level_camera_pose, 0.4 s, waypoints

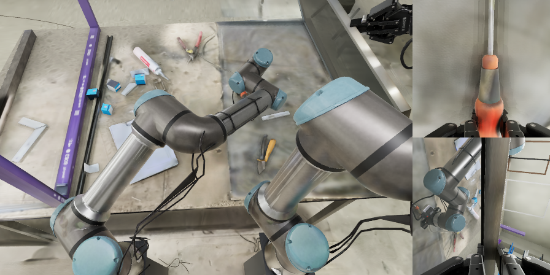R 399 401 601, -78 44 44, -51 -86 -4, 19. L 166 917 845, -16 94 30, -89 0 -45, 29. Camera 934, -1 85 53, 100 1 0
R600600400422544544449414496019 L541729461484594530411500455029

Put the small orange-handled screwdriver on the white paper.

R600600400422544544449414496000 L541727461484594530411500455000
